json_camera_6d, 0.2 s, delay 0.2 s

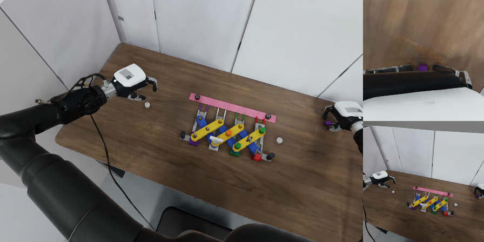R 603 7 880, -17 43 89, -8 -90 42, 31, tips -47 131 169, -43 178 166, -39 122 101, -55 121 97, -76 122 92. L -125 -103 804, 36 40 84, 79 -61 -6, 37, tips 30 129 177, 28 183 175, 27 120 107, 46 120 106, 67 124 106. Camera 807, 0 -44 -90
{"right": {"position": [0.603, 0.007, 0.880], "rotation": [-0.981, 0.001, -0.194, -0.084, -0.903, 0.422], "gripper": 0.031, "thumb": [-0.047, 0.131, 0.169], "index": [-0.043, 0.178, 0.166], "middle": [-0.039, 0.122, 0.101], "ring": [-0.055, 0.121, 0.097], "little": [-0.076, 0.122, 0.092]}, "left": {"position": [-0.125, -0.103, 0.804], "rotation": [-0.488, -0.689, 0.536, 0.794, -0.606, -0.056], "gripper": 0.037, "thumb": [0.030, 0.129, 0.177], "index": [0.028, 0.183, 0.175], "middle": [0.027, 0.120, 0.107], "ring": [0.046, 0.120, 0.106], "little": [0.067, 0.124, 0.106]}}

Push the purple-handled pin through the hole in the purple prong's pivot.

{"right": {"position": [0.603, 0.009, 0.885], "rotation": [-0.981, 0.008, -0.196, -0.093, -0.899, 0.427], "gripper": 0.026, "thumb": [-0.047, 0.131, 0.169], "index": [-0.043, 0.178, 0.166], "middle": [-0.039, 0.122, 0.101], "ring": [-0.055, 0.121, 0.097], "little": [-0.076, 0.122, 0.092]}, "left": {"position": [-0.125, -0.103, 0.804], "rotation": [-0.487, -0.689, 0.536, 0.793, -0.606, -0.058], "gripper": 0.045, "thumb": [0.030, 0.129, 0.177], "index": [0.028, 0.182, 0.175], "middle": [0.027, 0.120, 0.107], "ring": [0.046, 0.120, 0.106], "little": [0.067, 0.124, 0.106]}}
